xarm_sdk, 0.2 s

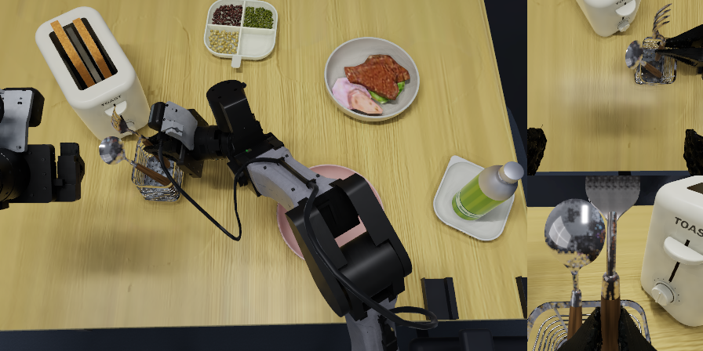R 392 157 124, 12 94 -33, 99 -12 1, 13. L 276 249 308, 45 -2 -89, -2 -100 1, 94. Camera 40 -28 873, 36 -1 -93, -2 -100 0
right.set_servo_cartesian([391.5, 156.6, 123.6, 177.7, -70.5, 85.4])
right.set_gripper_position(115)
left.set_servo_cartesian([275.8, 249.3, 308.3, 179.3, -26.6, -0.6])
left.set_gripper_position(850)

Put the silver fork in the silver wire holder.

right.set_servo_cartesian([390.6, 159.2, 119.9, 180.4, -71.8, 84.2])
right.set_gripper_position(0)
left.set_servo_cartesian([275.7, 249.2, 308.4, 179.3, -26.6, -0.7])
